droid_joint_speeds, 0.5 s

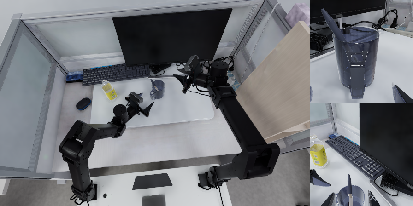R joints 2 91 75 -6 -48 -16, 446 -167 305, 59 77 -25, 79 -62 -2, 34. L joints -32 117 51 61 18 1, 431 -11 118, 67 -74 -12, -74 -67 1, 84. Camera 10 -31 881, 45 -3 -89, -10 -99 -2

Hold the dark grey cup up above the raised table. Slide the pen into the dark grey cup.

[0.00, 0.00, 0.00, 0.00, 0.00, 0.00, 0.61, 0.02, -0.18, -0.06, -0.12, 0.02, 0.00, 0.03]
